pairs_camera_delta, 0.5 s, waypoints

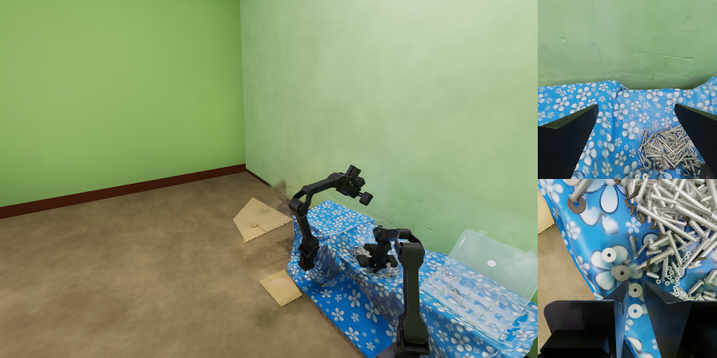R 513 456 1283, -9 86 50, 99 4 11, 15. L 495 107 1397, 67 43 61, 51 32 -79, 86. Camera 917, 0 -93 -37

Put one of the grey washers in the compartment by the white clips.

R: position x=+3 y=-21 z=-12 rotation rx=+0.3 ry=+0.3 rz=-0.1 grip=-1 | L: position x=+0 y=+0 z=+0
